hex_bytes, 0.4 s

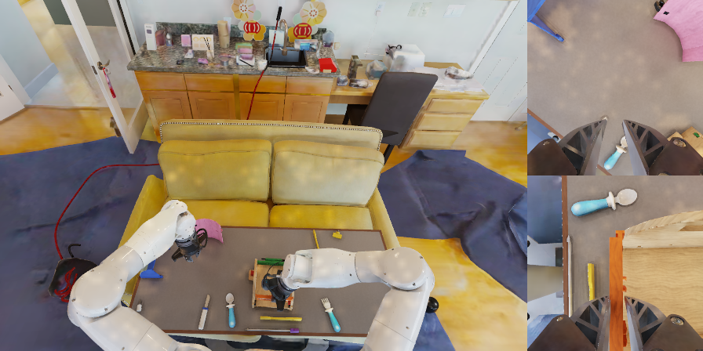R 75 1127 367, -26 97 0, 6 2 100, 12. L -246 1041 490, 1 100 0, 71 -1 70, 17. Camera 1451, 2 74 67, 100 -3 0

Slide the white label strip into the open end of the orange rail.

7D58028907D57F67E9FFF81C8097FE7F180D7ECCD3
